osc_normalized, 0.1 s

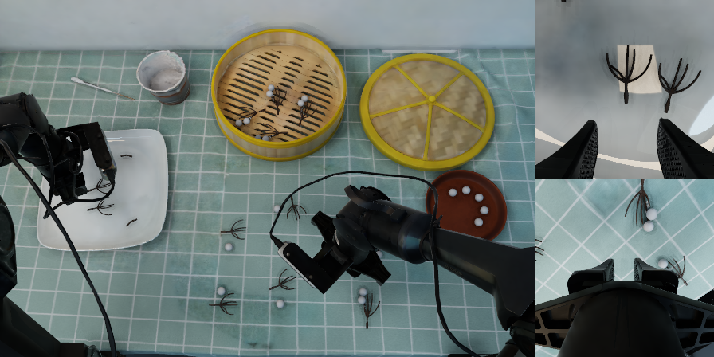R 185 -103 51, -1 -1 -100, -71 -71 2, 23. L 322 367 65, 0 0 -100, -91 -42 0, 38. Camera -1 0 855, 38 3 -92, 1 -100 -3

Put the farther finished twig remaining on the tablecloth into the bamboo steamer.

[0.062, -0.100, -0.004, 0.000, 0.000, 0.000, 0.54, 0.000, 0.000, 0.000, 0.000, 0.000, 0.000, 0.23]
